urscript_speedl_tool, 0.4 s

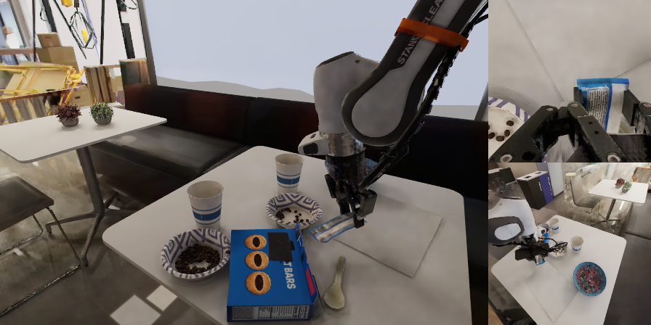R 238 369 501, 22 97 -5, 31 -12 -94, 42. Camera 444, -1 42 91, 100 1 0

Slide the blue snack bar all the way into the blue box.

speedl(in_tool([0.000, -0.001, 0.008, 0.00, 0.00, 0.00]), a=5)
rq_move(247)
